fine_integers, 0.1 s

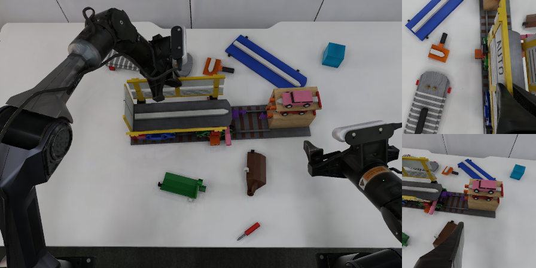R 242 -261 233, 75 14 -64, 18 -98 0, 99. L 430 62 170, 2 -49 -87, -100 -4 0, 6. Camera 11 5 845, 38 0 -92, -2 -100 -1
24190,-26146,23289,-27636,-2546,-12859,9920,43028,6202,16996,19706,-18952,5170,601

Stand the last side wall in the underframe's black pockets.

24194,-26156,23273,-27642,-2543,-12846,9920,42909,6719,16194,19750,-18923,5284,0
